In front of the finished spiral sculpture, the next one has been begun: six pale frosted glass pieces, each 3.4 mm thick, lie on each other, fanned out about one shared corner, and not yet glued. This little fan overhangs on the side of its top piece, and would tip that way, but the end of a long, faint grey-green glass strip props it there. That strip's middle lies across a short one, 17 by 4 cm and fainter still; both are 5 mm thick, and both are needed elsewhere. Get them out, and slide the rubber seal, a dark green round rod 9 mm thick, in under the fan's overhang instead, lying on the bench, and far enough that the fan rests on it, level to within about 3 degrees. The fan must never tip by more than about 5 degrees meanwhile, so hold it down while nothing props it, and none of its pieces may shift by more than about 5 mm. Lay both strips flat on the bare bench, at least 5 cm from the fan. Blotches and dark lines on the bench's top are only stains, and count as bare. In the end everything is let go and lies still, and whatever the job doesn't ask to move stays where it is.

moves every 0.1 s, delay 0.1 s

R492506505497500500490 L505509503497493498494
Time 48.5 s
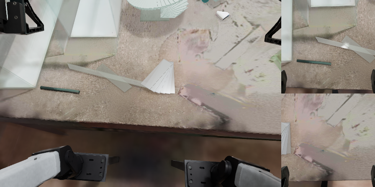C567 R574555303504588546600499493098 L435554314503586551600497499098

R485512509494500500490 L511518505495485496494
R478520515493500501485 L515527508493480494491
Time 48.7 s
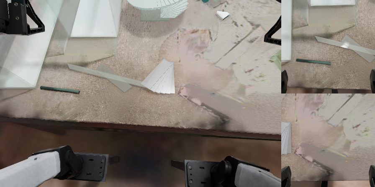C567 R572555304503589545600499495091 L436555314502587549600497501094

R476524517493502500489 L515530509493477494494
R478521517494503500495 L512527509495478495500
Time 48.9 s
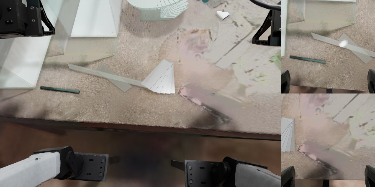C567 R567559306501591541600500497081 L439560315501589546600494508089

R479521518495505500490 L511527508495478495494
R478522520496505499490 L511527508496478495494
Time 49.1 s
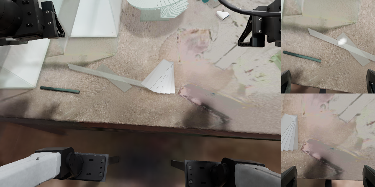C567 R563563309501593536600500498076 L442565316499591542598493517086

R477523520496504499495 L512528508495479495500
R477525520496504499489 L513529508495479495493
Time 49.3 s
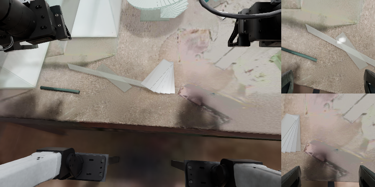C567 R558567312501594533600500498069 L444570317497592540596491526082

R477525520496505500489 L513530508495479495494
R476525519496504500495 L513529508495479496500
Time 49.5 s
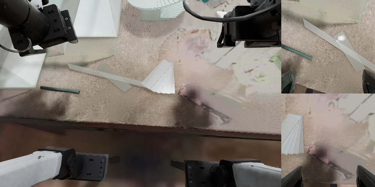C567 R554572315501595530600500498062 L446575319496593536593490535077

R476526520496504500490 L513530508495479496494
R476527520496504499490 L514530508496479496494
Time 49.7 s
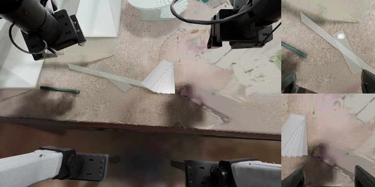C567 R549576317501596527600500498057 L449580320495594533590490543074

R476527519495503499495 L513530507496479496500
R476528519495503499489 L513531506495479495493
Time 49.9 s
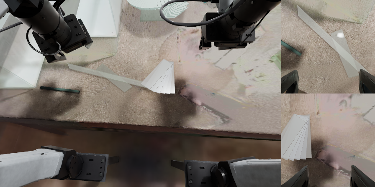C567 R545581320501597523600500498050 L451585321494595529585490551070

R476527521497503500489 L512531507495479495493
R476523523499503500495 L513531506495480496500
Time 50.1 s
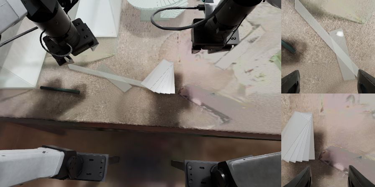C567 R541587322501598518600499498042 L453591322494596526580489559065

R476523522499503500490 L513532506495481496494
R476523523498502500490 L513533505495481495494
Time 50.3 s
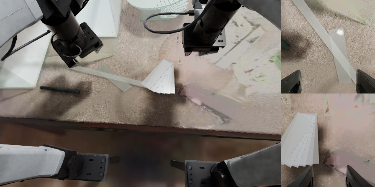C567 R537593324502599514600499498037 L455596323493597522574490566062

R476522525499502501495 L512533505495481495500
R477523525500502501489 L513534503494480495494
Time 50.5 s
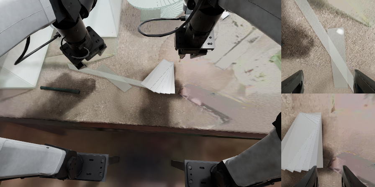C567 R534599326502599510600498498030 L457601324493598519568491573058

R478523523500502502489 L514534503494481494494
R479521521500501502495 L513532502494482494500
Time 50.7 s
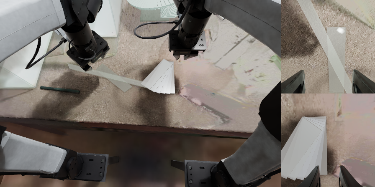C567 R531604329503600508600497497022 L458607325493598516561492579054

R483513517 L510522500496486495500
R486510515501501502490 L509519500496487495494
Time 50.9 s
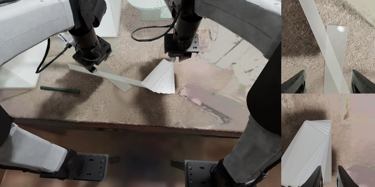C567 R529609330503600505600497497020 L460612325494599513554493584052

R488508514501501502490 L508518500496487495494
R488509515500501502495 L508520500495487496500
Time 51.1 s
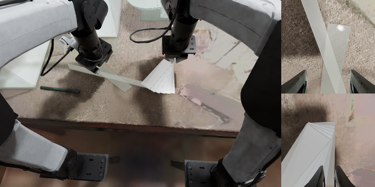C567 R527611331503600504600497497013 L460614325495599511549493587048

R489508513500500503500 L507518499496488496500
R489504513501500503500 L505514499497490497500
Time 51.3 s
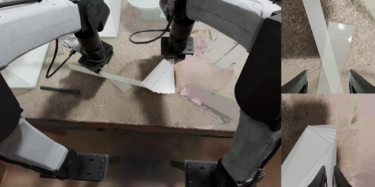C567 R527614331504600501600497497011 L461617325496600508544494590047

R491502511501500503489 L504511499497490496493
R491502511501500502489 L504511499496489496493
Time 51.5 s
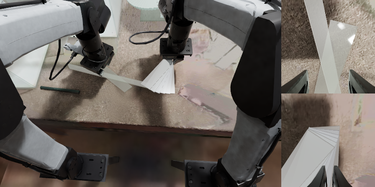C567 R526616332503600500600497497005 L462619325496600507540495591045

R492503510500500502500 L504512499495488496500
R493504510499500502500 L503512500496488496500
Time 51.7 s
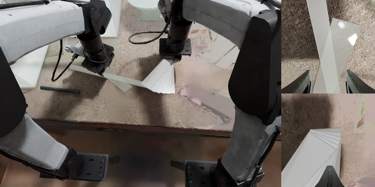C567 R526617332503600499600497497000 L462621325497600505537496593040

R493503509 L503509501497488496500
R494500508 L501505502498491497500
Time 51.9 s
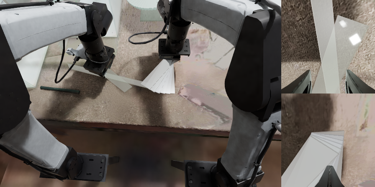C567 R525618333502600498600498497000 L463622324498600502532498595040

R495497508 L501503502499494497500
R496496508 L500501503499496498500
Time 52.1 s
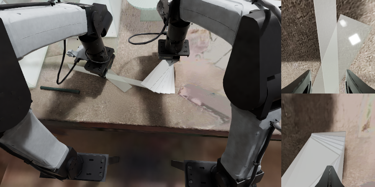C567 R525619333502600497600498497000 L463623324499600501529499596040

R496496508 L500501503500496498500
R496496508 L500501503500497498500
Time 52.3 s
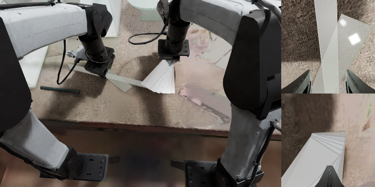C567 R525619333502600497600498497000 L463623324499600501529499596040

R496496508 L500500503500497499500
R497497506 L500500503
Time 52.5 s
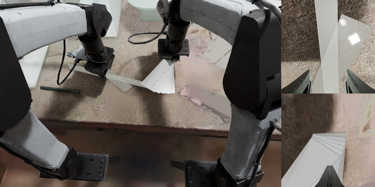C567 R525619333502600498600498497000 L463623324500600501527499596040

R498498504 L501500503
R499500502 L501498503
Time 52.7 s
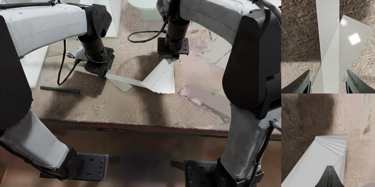C567 R524618334501600499600499497000 L463624324500600500526500596040

L501497503
L500497503
